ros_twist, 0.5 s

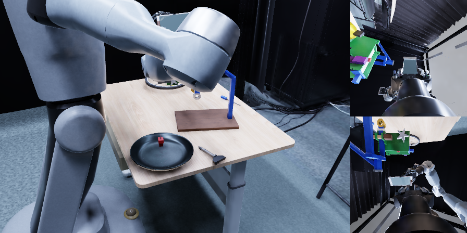R 327 109 374, 31 95 9, -95 32 -6, 21. L 400 152 376, 44 -83 33, 7 40 91, 66. Camera -24 -905 628, 33 81 -49, 93 -38 -1

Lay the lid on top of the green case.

right_twist: {linear: {x: 0.008, y: 0.034, z: 0.003}, angular: {x: 0.00, y: -0.04, z: 0.02}}
right_gripper: {position: 0.021}
left_twist: {linear: {x: 0.000, y: 0.001, z: 0.000}, angular: {x: 0.00, y: 0.00, z: 0.00}}
left_gripper: {position: 0.052}
